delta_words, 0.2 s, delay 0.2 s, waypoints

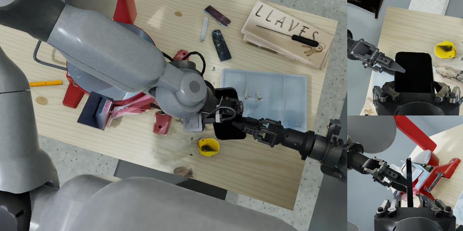R 175 821 149, -90 24 36, 40 77 50, 40. L 142 823 169, 46 89 0, -89 46 -2, 85. Camera 1020, 0 98 20, 100 0 0

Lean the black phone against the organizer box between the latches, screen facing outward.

R left 1 down 1 near 1 tipaway 0 close 6 L down 1 close 40
